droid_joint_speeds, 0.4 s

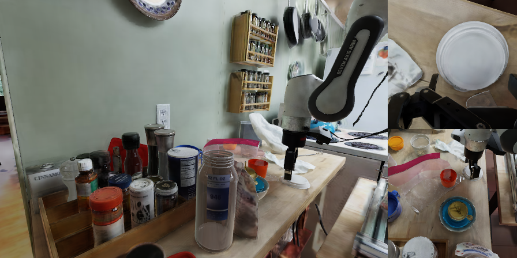R joints -3 -7 21 -171 7 165 -4, 301 81 24, 0 -1 -100, -26 96 -1, 87. Camera 64 763 315, 73 -65 -20, -67 -75 2

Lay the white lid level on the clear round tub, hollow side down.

[-0.09, 0.15, 0.03, 0.01, -0.22, 0.13, 0.15, 0.00]
